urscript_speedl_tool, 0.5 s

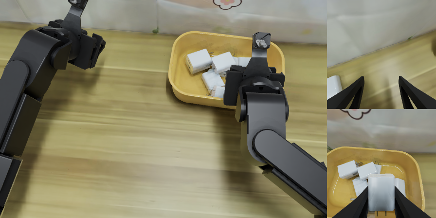R 166 656 376, 5 62 78, 100 -1 -6, 36. L -158 683 471, 32 71 62, 90 -1 -44, 55. Camera 763, 0 91 41, 100 0 0

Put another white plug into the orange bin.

speedl(in_tool([0.060, 0.032, 0.101, -0.10, 0.08, 0.06]), a=5) # right
rq_move(202) # right
speedl(in_tool([-0.045, -0.186, 0.009, 0.56, 0.06, -0.54]), a=5) # left
rq_move(110) # left
